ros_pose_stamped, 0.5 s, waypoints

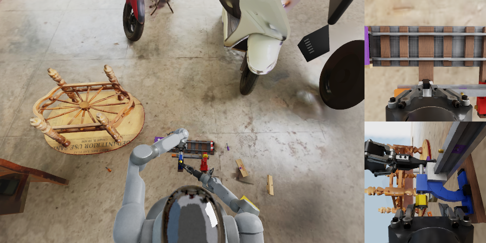R 433 45 111, 54 83 -13, -2 -14 -99, 48. L 533 41 126, -1 2 -100, -4 -100 -1, 14. Camera 46 17 1541, 47 1 -88, 0 -100 -1
right_pose: {position: {x: 0.4332, y: 0.0449, z: 0.1105}, orientation: {x: -0.727, y: 0.193, z: -0.206, w: 0.625}}
right_gripper: {position: 0.0477}
left_pose: {position: {x: 0.5334, y: 0.0410, z: 0.1259}, orientation: {x: -1.000, y: 0.020, z: 0.007, w: 0.008}}
left_gripper: {position: 0.0139}

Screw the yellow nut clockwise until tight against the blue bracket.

right_pose: {position: {x: 0.4361, y: 0.0426, z: 0.1224}, orientation: {x: -0.832, y: 0.150, z: -0.233, w: 0.480}}
right_gripper: {position: 0.0479}
left_pose: {position: {x: 0.5334, y: 0.0411, z: 0.1260}, orientation: {x: -1.000, y: 0.020, z: 0.007, w: 0.008}}
left_gripper: {position: 0.0000}
